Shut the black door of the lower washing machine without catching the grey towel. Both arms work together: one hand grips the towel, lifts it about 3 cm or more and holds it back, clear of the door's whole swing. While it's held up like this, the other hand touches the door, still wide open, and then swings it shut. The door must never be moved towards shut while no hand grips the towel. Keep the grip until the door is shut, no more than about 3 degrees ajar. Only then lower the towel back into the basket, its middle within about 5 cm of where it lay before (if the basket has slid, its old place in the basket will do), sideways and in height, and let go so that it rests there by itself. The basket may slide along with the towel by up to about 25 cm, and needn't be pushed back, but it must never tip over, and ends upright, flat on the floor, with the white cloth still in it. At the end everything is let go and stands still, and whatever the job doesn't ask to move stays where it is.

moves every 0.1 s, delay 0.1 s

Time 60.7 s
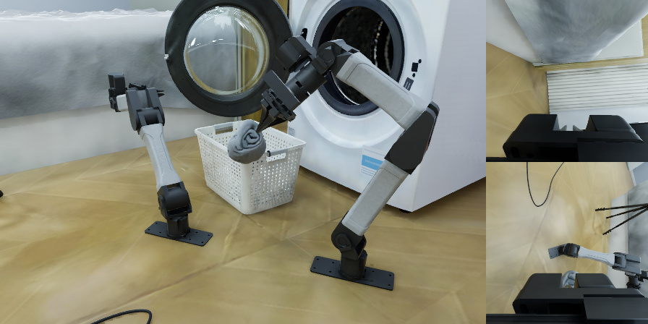C522 R508572480426568500440435546000 L419580644563498578501400497006

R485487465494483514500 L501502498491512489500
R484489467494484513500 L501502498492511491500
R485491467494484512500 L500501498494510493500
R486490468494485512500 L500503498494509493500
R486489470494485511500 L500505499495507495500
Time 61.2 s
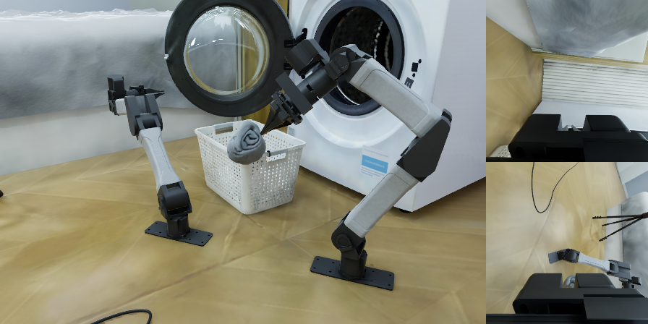C522 R510571476423564497442431543000 L420580644570497571489401507007

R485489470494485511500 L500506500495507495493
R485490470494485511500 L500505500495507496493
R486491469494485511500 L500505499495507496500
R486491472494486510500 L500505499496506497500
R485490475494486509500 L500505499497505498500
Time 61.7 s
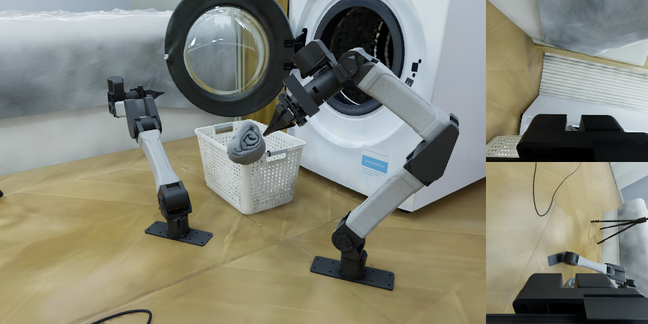C522 R511571472421561495443429541000 L420581643574497567483403515000

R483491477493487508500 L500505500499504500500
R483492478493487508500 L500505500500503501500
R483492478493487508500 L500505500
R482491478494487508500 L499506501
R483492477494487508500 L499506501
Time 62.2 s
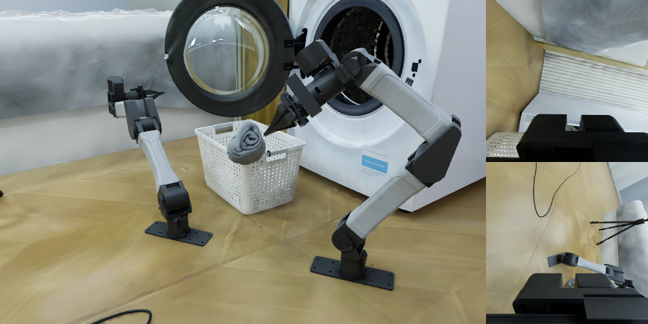C522 R511571472420560495443428541000 L420581643575497566483403515000

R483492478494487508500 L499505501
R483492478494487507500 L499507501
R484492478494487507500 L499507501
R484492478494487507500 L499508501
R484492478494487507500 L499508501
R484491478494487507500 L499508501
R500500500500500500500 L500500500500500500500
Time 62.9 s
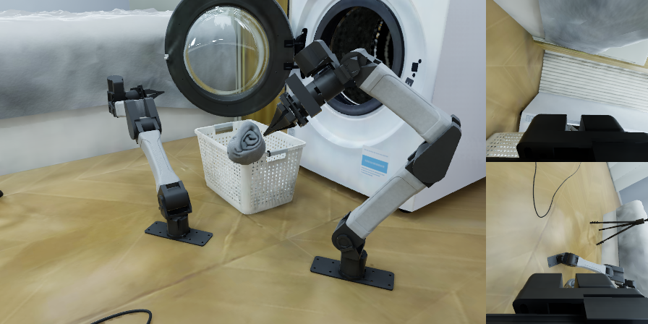C522 R511571472420560494443428541000 L420580643575497566483403515000

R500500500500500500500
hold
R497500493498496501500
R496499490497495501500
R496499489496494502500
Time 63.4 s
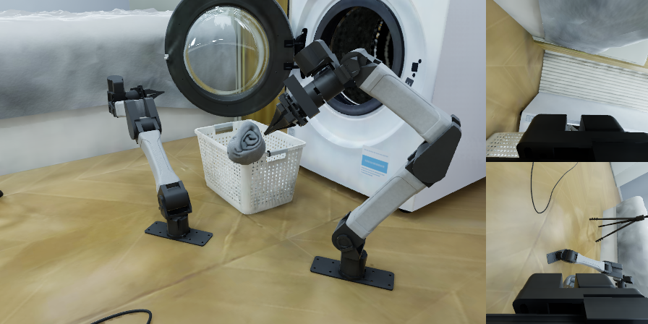C522 R511571474421561499444428541000 L420580643575497566483403515000

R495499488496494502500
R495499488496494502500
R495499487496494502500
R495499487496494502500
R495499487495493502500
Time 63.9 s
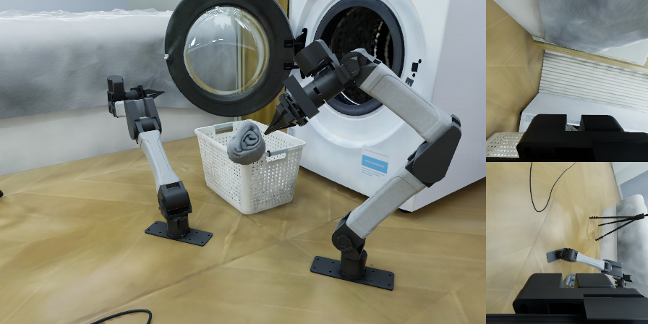C522 R512571475421561501444428541000 L420580643575497566483403515000

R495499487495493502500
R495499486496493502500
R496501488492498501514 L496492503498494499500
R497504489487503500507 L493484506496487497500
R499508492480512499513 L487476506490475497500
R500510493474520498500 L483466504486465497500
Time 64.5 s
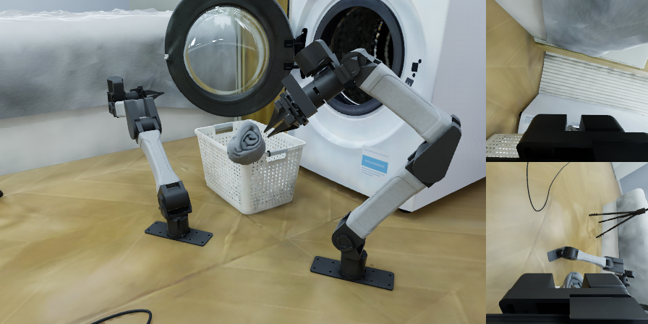C522 R513572476422562504448431550004 L419582645570499571479404519000

R501511493471526499518 L483465493483460503500
R501511493470529499507 L483472484480458508500
R500510494469532500515 L491495472474461513500
R498509494470533501510 L497519464468464516500
R497507493470534503516 L507538458465472517514
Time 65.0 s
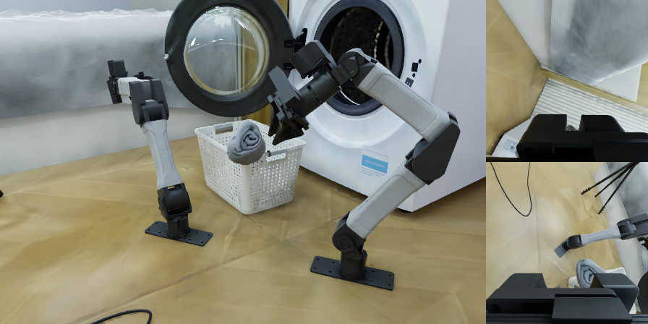C522 R516576477426566515470449581028 L417570639537517591476407527000

R497506491471535505509 L516548453463478517507
R496505491472536506515 L528548449465487518513
R494504490473536507509 L533544445468492518500
R492503491474537508516 L534537443471497519519
R491503491475537509509 L534531441474500519506
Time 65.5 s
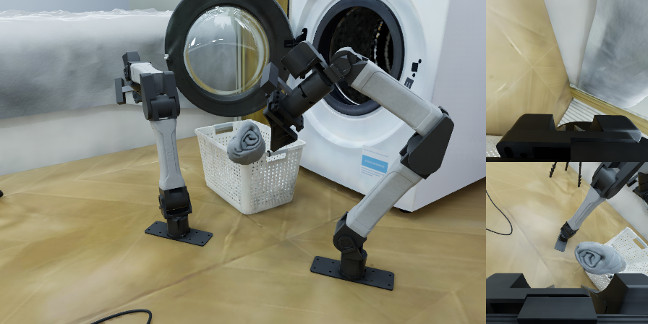C522 R516578477434569530516474595051 L426581623512555583488418556017

R489502492476538511516 L535527441476503520515
R488502492477538512509 L537525440478506519508
R486501493479538513512 L538522440479509520515
R486500494480538515500 L538520440481511520507
R484499495482539517500 L537517440483513520515
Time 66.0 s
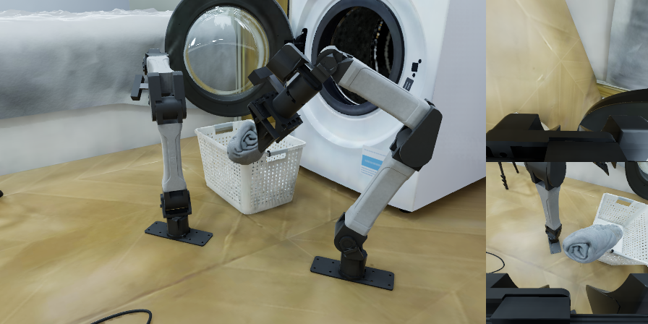C522 R513580479448570548567499574072 L445588604505575566515434574042

R483499497483539517500 L535516438484515520508
R481498499484539519500 L532514437485517521515
R481498501485538520500 L530513437486519521507
R481498502487538521500 L527512435487521522506
R481497503488537522500 L524512433488523523500
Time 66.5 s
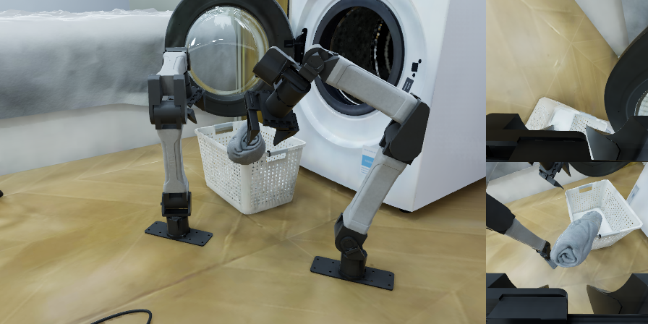C522 R509579482463567564593523530072 L463591584504584554548451573060

R480496505490537524500 L518511431489525524500
R481496508491537525500 L514510429490526525500
R483497505493530522500 L504508440492522523500
R486498502494523518500 L496506451493517520500
R489500497494513512500 L488505469495508514500
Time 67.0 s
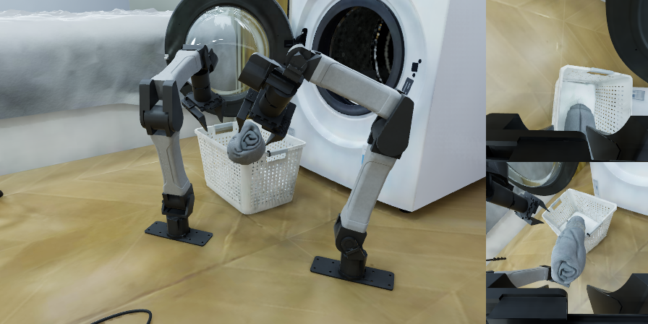C522 R504577488479561576588546487072 L475593562501589546580471553060

R491501493494505508500 L486505481497503510500
R491503490494500505500 L488503488498501507500
R491504489494498503500 L490502490499500505500
R491505488494497502500 L492501491499500504500
R491505488494496502500 L493501491500500504500
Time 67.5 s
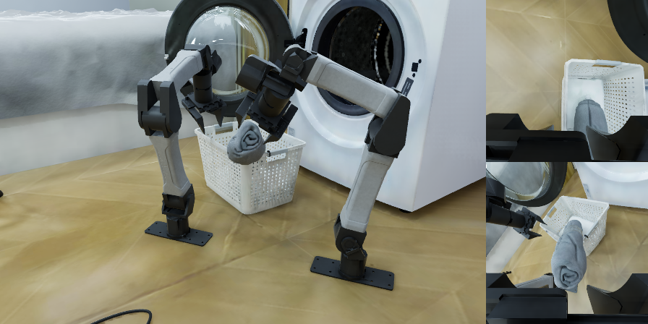C522 R504576489482559578584551481072 L473594560497590544583477552060

R491505487494496501500 L493501491500500504500
R491505487493496501500 L493500491500500504500
R491505487493496501500 L493500492500500503500
R490505487493495501500 L493500492500500503500
R490506487494495501500 L493500491500500503500
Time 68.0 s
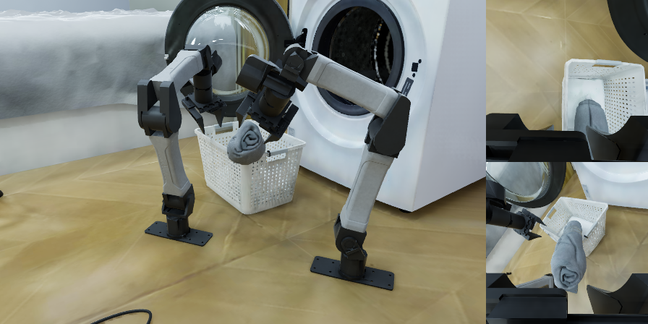C522 R504576489482559579583552480072 L473594560497590544583478551060

R490506487494495501500 L493500491500500503500
R490506487493495501500 L493500492500500503500
R490506487493495501500 L493500492499500503500
R489506487493495501500 L493501492499499503500
R486509488487494504490 L491506495499500503500
R482512488480494506490 L490512498499501503500
R481513488480494506494 L490520502499501503500
R479511487482492505506 L492522509
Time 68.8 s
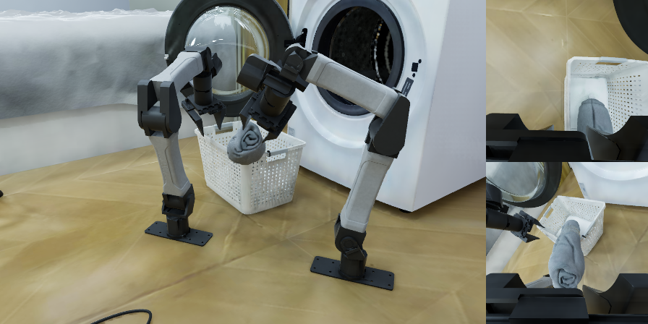C522 R506577491484564575582551474062 L471598559495592540584482551060

R477508483486490505500 L496513510504500500500
R477507485488491504511 L498510512506500499500
R478506487489492504511 L499507513506500499500
R479506489489493504508 L498509512505500499500
R480505488490492504500 L498505510505500499500
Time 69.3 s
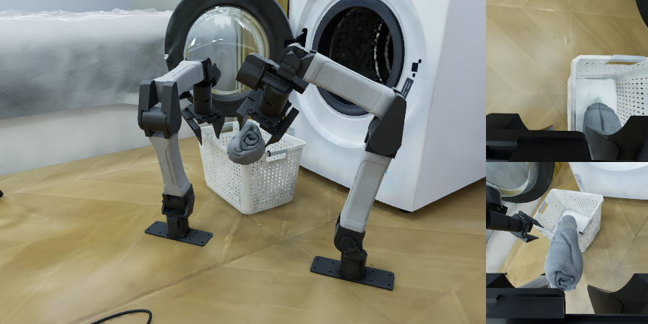C522 R505579492484568572582549472074 L470605561494592539584484551060

R480505488490492504500 L498505509504500499500
R480505488491492504500 L499504508504500499500
R480505489491493504500 L499506507504500499500
R479505489491493504500 L499506507503500499500
R479506490491494504500 L499506507503500499500
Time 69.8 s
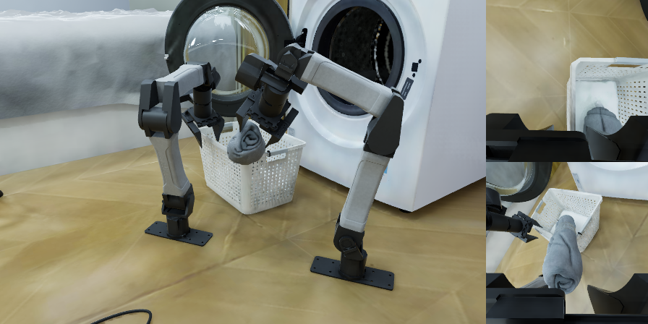C522 R505580493486569571583547470074 L470608564494591540585483551060

R480506491492494504500 L498505507503500499500
R480505489492493504500 L499504506503500499500
R480504489492493504500 L499502504
R480504488492493504500 L499500503
R480504488492493505500 L499499502
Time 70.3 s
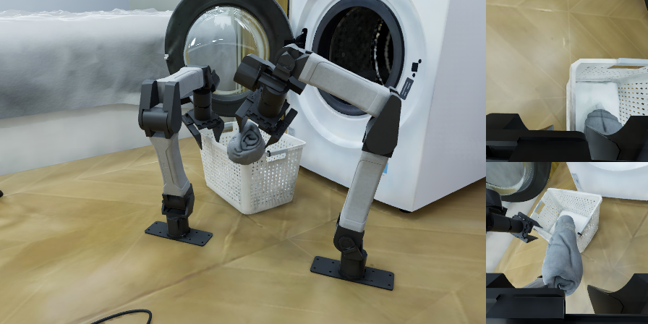C522 R505580493487570571583546470074 L470610565494591541584483551060

R481504488492493505500
R481504488492493505500
R481504488492493505500
R481504488492493505500
R481504488492493505500
R483504488492494504500
R486504489493495503500 L500498500
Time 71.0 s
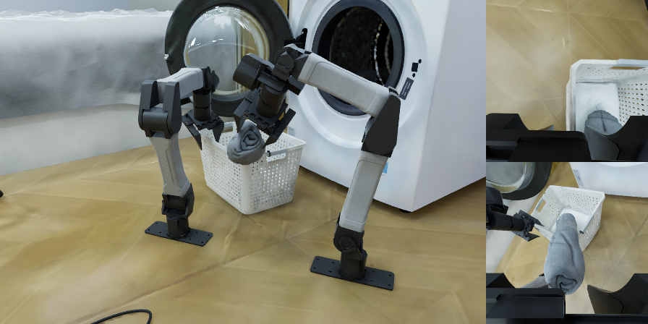C522 R502581493484571569583547470074 L470610565494590542584482551060

R491502491494496502500
R494501491495497502500
R495500492496497502500
R496501492496497502500
R496501492496497502500
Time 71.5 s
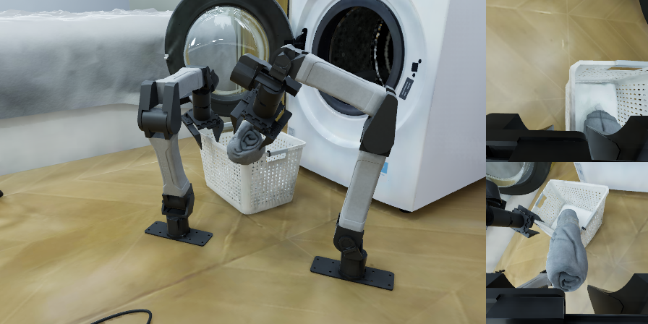C522 R501581492483572568583547471074 L470610565495590543584481550060

R496501492496497502500
R496501492496497502500
R496501492496497502500
R497501493497498501500
R498501494497498501500
R498501495497498501500
R498501495497498501500
R498500495
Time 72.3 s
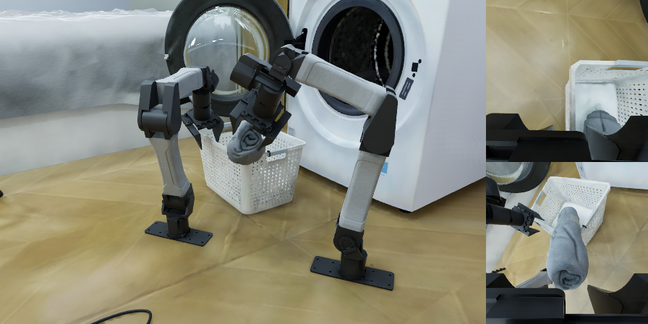C522 R500581492482573566583547471074 L470610565495590543584481550060

R498500495
R498500495
R498500496
R498500496
R498500496
R498500496
R498500496
R499500496
R499500497
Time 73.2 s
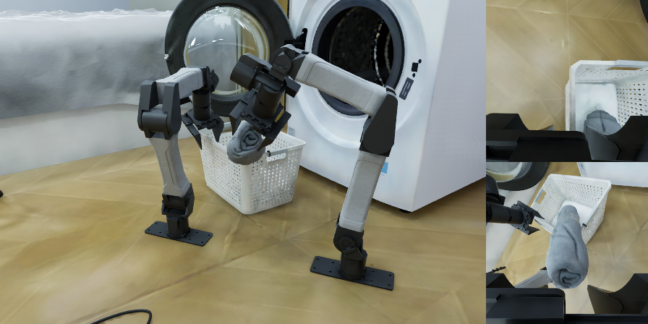C522 R500582491481573565583547471074 L470610565495590543584481550060

hold
hold
hold
R504497503500501500500 L500500501500500500491
R507495506500503500500 L501500501500500500491
R509495509501503499500 L501500502500500500490
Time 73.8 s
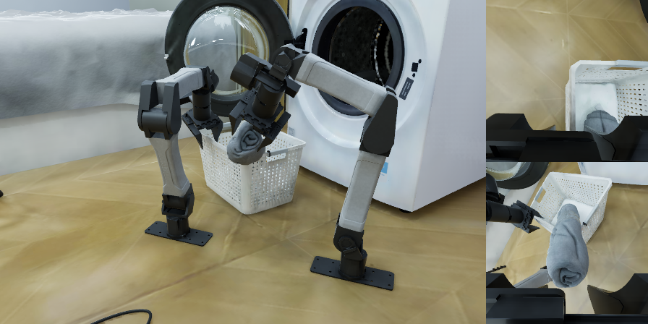C522 R500581492480574565582549470074 L470610565495590543584481550048

R509498509501503497500 L501500502500500500495
R508504509502503495500 L502500503500500500487
R507507509503504493500 L502500503
R506509510503503493500 L502500504500500500486
R507510513503503494500 L502500505
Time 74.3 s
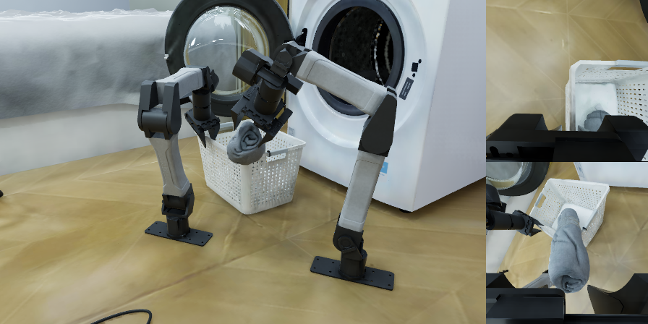C522 R501580494482573566581549468074 L470610565495590543584481550031

R508508511503503495500 L502500505500500500494
R506507512503503495500 L502500505500500500506
R505505511503502496500 L502500505
R505505512503502496500 L502500505
R503505514503502497500 L502500505
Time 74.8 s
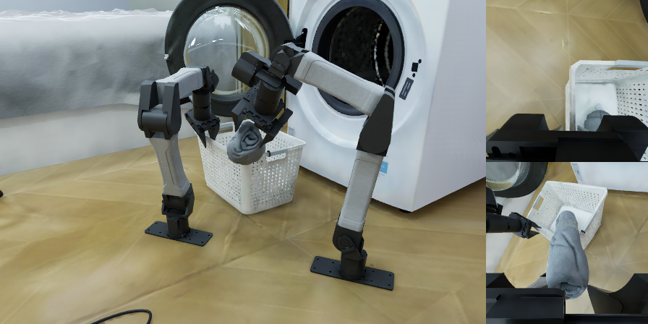C522 R502581497485573566582547467074 L470610565495590543584481550028

R502505514503501497500 L502499504
R501505512502501498500 L501497504
R501505510502501498500 L501496503
R501506508502502498500 L501496503
R501506507502502498500 L501496503
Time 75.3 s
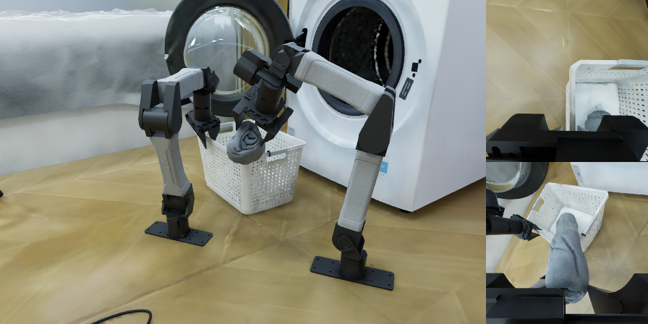C522 R503581499485573566582547468074 L470611566494591542584482551028

R501506506502502498500 L501496503
R501506506502502497500 L501496503
R501506506502502498500 L501496503
R501506506502502498500 L501496503
R501506506502502497500 L501496503
R501505506502502497500 L501496503
R501505506502502498500 L501496503
R501505506502502498500 L501497502
R501505506502502498500 L500498501
R501505506502502498500
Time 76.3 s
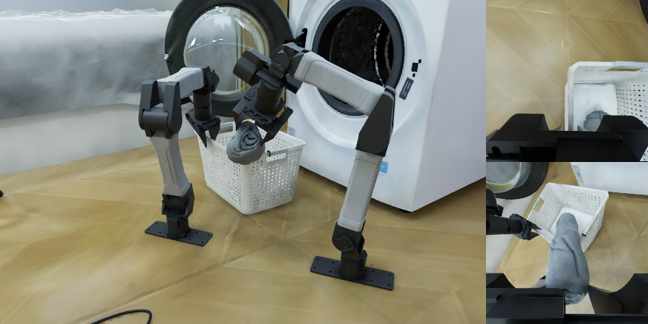C522 R502581499485573567582547468074 L470610566495590543584481550028

R501505506502502498500
R501505506502502498500
R502504505502502498500
R503503505502502498500
R503502504502501498500
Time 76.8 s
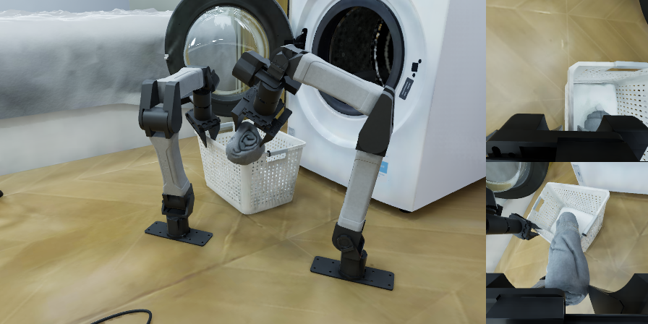C522 R502582499485573567582547468074 L470610566495590543584481550028

R504501504502501498500
R504501504502502498500
R504501503502502498500
R504501503502502498500
R504502502502502498500
R504504501502502498500
R504504501501502498460
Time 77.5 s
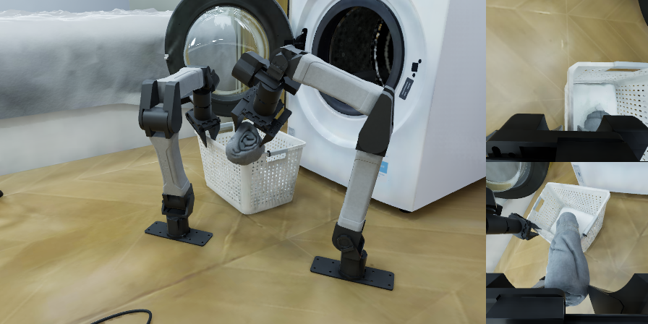C522 R502582500485573567582547468074 L470610566495590543584481550028

R504503501501502498460
R505502501501501498460
R505502501501501498460
R505502501501502498460
R505502501
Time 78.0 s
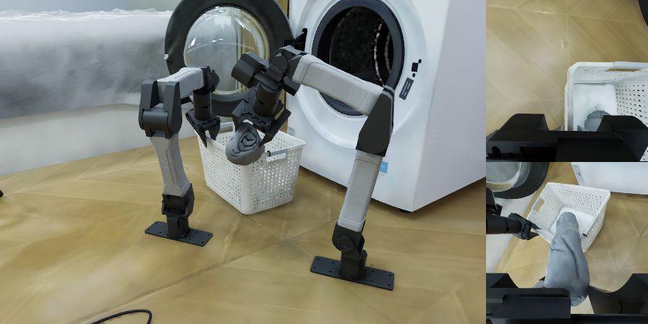C522 R502582500485573567583546468069 L470610566495590543584481550028

R505502501
R505502501
R505502501
R505502501
R505502501
R504502501
R505502501
R505501501
R505501500
R504501501
R505501501
R505501501
R504501500 L500500500500500500472
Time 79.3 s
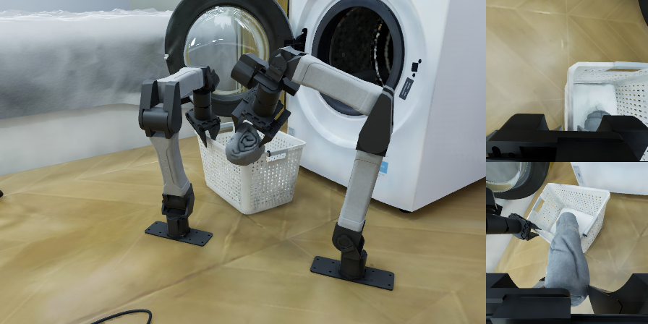C522 R501583500486572568582546468069 L470610566495590543584481550028

R504501500 L500500500500500500472
R505501501 L500500500500500500486
R504501500 L501500500500500500491
R504501500 L501500500500500500491
R504501500 L501500500500500500491
R504499499500500500490 L500499500
R504496498499500501490 L500498499
R504490493498499504490 L498497495
R504484489496498508490 L497496492500499500491
R504480484495498511490 L495495488500498500491
R504475479494497514490 L493495484
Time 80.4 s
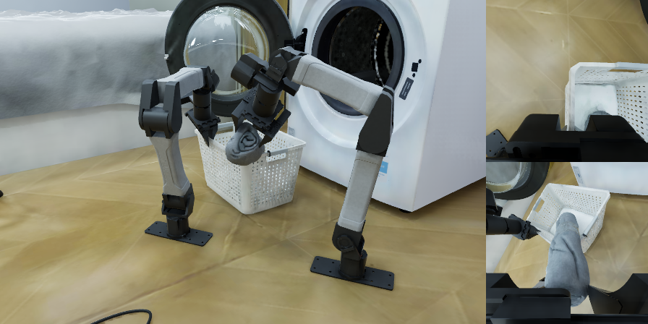C522 R502582500486572568582547468069 L470610566494590543584481551009

R504472473493496516490 L491495480500497500491
R503469469492495518490 L490495478501497500491
R501469466492495519490 L490496478502497500491
R499469465492494519490 L490497478502497500491
R497469464492493520490 L489498479502497501491
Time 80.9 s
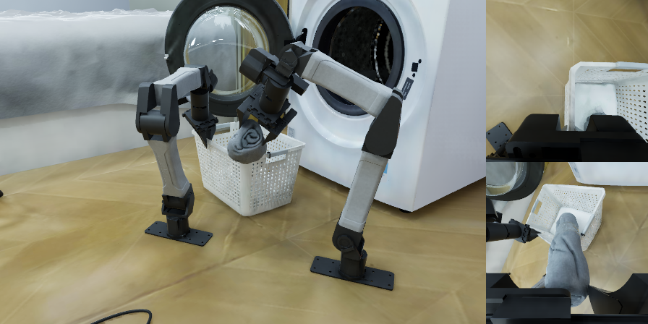C522 R504579494479574564578552465069 L468609560493591542582481554009

R497469464492493521490 L489498481502496501491
R496469463492493521490 L489499481502496501491
R496470462493494521490 L488499481502496501491
R495472462493493521490 L488499482502495501491
R494473462492493521490 L488499483502495501491
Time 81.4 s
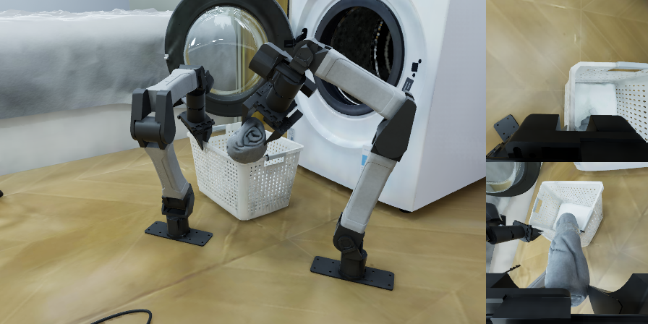C522 R505575486470574560572559464069 L465608552492591540581482556009

R494475463492493521490 L488499486503494500491
R493477464492493521490 L489500488504493500491
R492479469493493518490 L491500493504493500491
R491479472492494518490 L492500496504494500491
R490480473492494517490 L493501499504494500491
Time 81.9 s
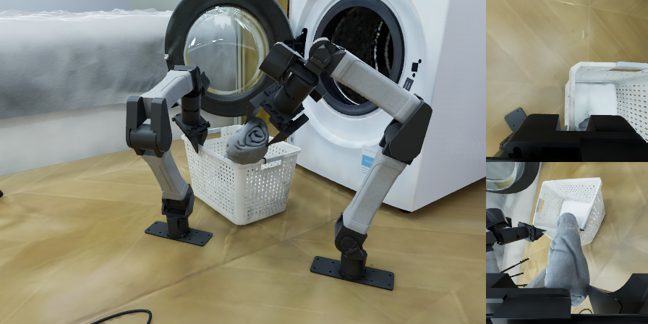C522 R506573479462571559567565464068 L462608546491592539580483558009

R490481473492493517490 L493502499504493500491
R491480473492493517490 L493501498504493500491
R490479474492493516490 L493501500504494500491
R490479474491493516490 L493502501505494500491
R489480474491493516490 L493503501505493500491
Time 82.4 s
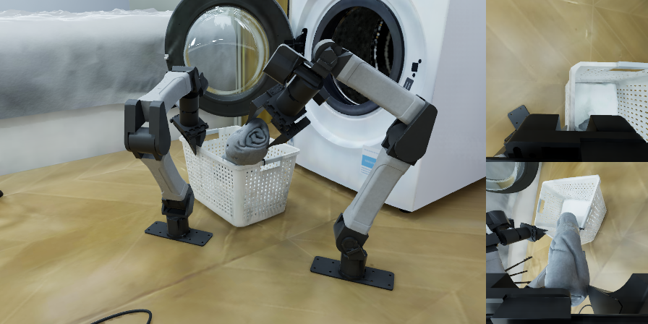C522 R506573476459570559564568464068 L461608542490592539579484559009

R490480474491493516490 L494503502505494500491
R491480476492493515490 L495502504505494500491
R491480479492493515490 L496501506504494500491
R491480481492493514490 L496501507504494499491
R490481481492493513490 L496500508504494499491
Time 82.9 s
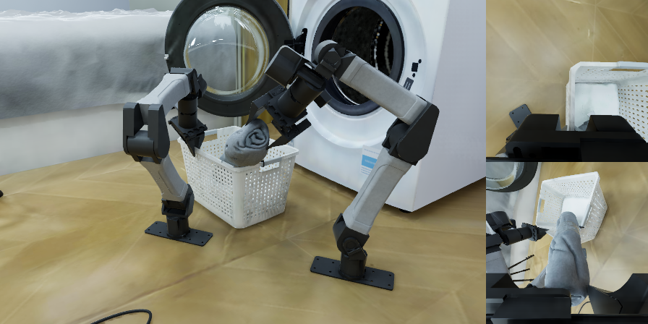C522 R506573474457569558562569464068 L460609541490592539578484560009

R490481481492493513490 L496500508505495500491
R490481482492493513490 L496500508505495500491
R490481482492493513490 L496500508505495500491
R490481482492493513490 L496500508505495500491
R490481482492493513490 L496500508505495500491
R490481482492493513490 L497500508505495500491
R490481482493493513490 L497500508505495500491
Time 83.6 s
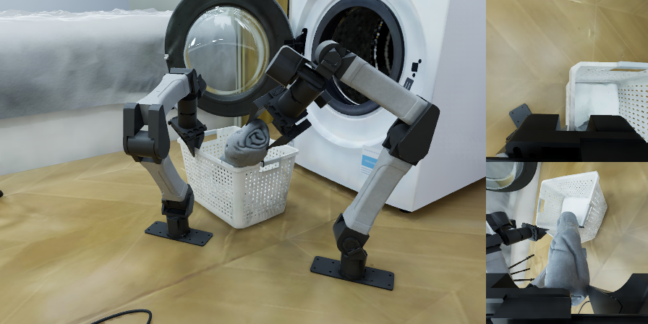C522 R506573473457569558562569463068 L460609541490592539578483560009

R490481483493493513490 L498499509504495500491
R490481483493493513490 L498499509504496500491
R500500500500500500490 L500500500500500500491
hold
hold
R500498497
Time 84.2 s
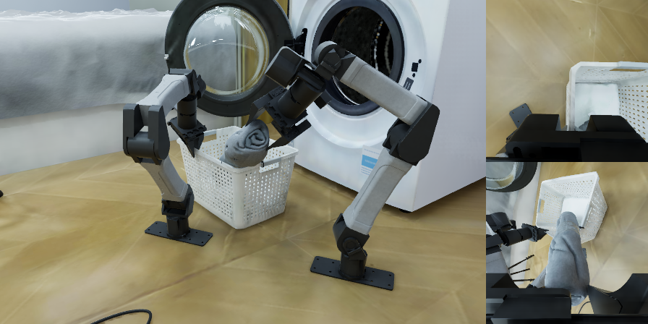C522 R506573474457569558562569464068 L460609540490592539578483560009

R500497496
R500497497
R500497497 L500500500500500500524
R500497497 L500500500500500500524
R500497496 L500500500500500500523
R500497496 L499501498
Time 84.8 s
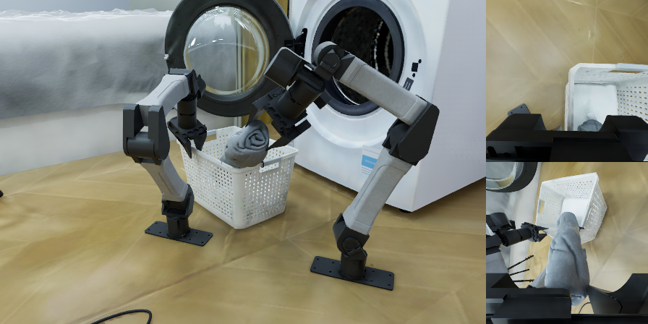C522 R506573474458569558563569464068 L460609541490591540577482561033

R500497497 L499502497
R500496497 L499502496
R500496497 L499502496
R500496496 L498493496
R500495497499498503490 L496484496
R500494497499498503490 L490472500503502502500
R500494497499498503490 L484468501504504504500
R500493496499498503490 L482470499504506505500
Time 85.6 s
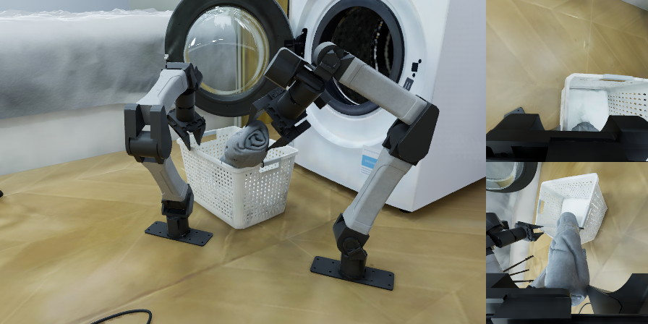C522 R506574474458569559563569464068 L458602545489587547574475562034

R500493496499498504490 L489479509501503501500
R500492496499498504490 L497488520499500495500
R500492497499498504490 L504496523498499492500
R500491497499498504490 L507498533500499489500
R500491497499498505490 L509495538504498487500
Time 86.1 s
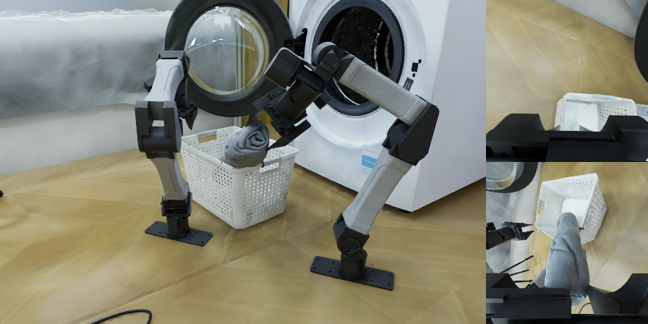C522 R506574474458569559563569464068 L453594554488584552569469566034

R500490497499498505490 L509490540507496487500
R500490497499498505490 L507487543508496486500
R500489497499498505490 L505487545508495485500
R500489497499498506490 L503488545508495485500
R500488497499498506490 L501489545508495485500
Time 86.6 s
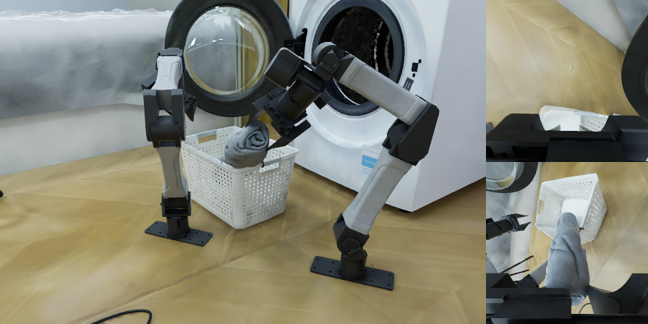C522 R506574474458569559563569464068 L452591568493581558557455569034

R500488497499498506490 L500488546509496485500
R500487497500498506490 L497487547509495485500
R500487497500497507490 L495487547510496485500
R500486498500497507490 L494486546510496485500
R500486498500497507490 L492486545510497486500
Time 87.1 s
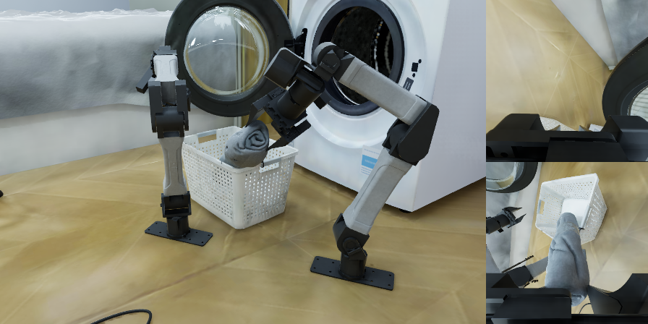C522 R506574474458569559563569464068 L448587585499575567539439569034

R499485498500498507490 L490486545510497486495
R499485497499498508490 L489486545510498486495
R499484497499498508490 L487487544510498486500
R499484497500498508490 L486488543511499485500
R499483497500497509490 L484488542511500485500
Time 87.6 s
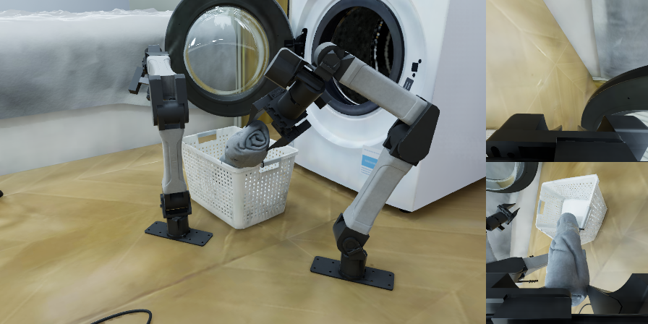C522 R506574474458569559563569464068 L440583603504564577520425562028

R499483497500497509490 L483488541512500486500
R499482497500497509490 L482486541512501486492
R499482498500498509490 L482486540513502486492
R498482498500498509490 L481486540513503486500
R498482498500498510490 L480487539514505486500
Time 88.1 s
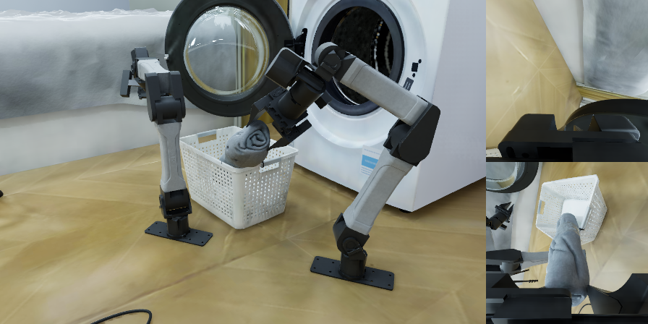C522 R506574474458569559563569465068 L430579617508553585505415552019

R498482498500498510490 L479487539514506486495
R498482497500497509490 L482488535513507487495
R498482497500497509490 L483488535515510486495
R498482497500498509490 L484487536517513485500
R497482497500498509490 L491491527513512489500
